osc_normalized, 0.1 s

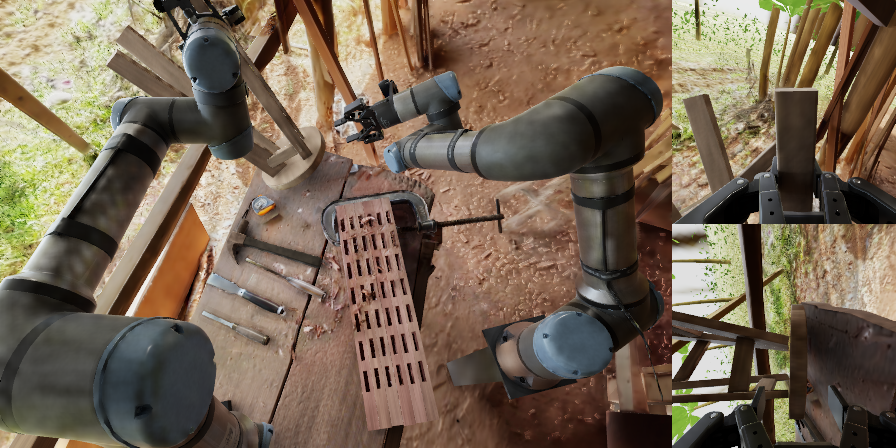R 671 -108 166, 18 88 -44, -22 -40 -89, 66. L 730 131 507, 91 10 -40, 21 -95 25, 33. Camera 3 0 958, 44 -3 -90, -22 -97 -8

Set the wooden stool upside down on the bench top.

[0.000, 0.000, 0.000, 0.000, 0.000, 0.000, -0.49, 0.000, 0.000, 0.000, 0.000, 0.000, 0.000, 0.99]
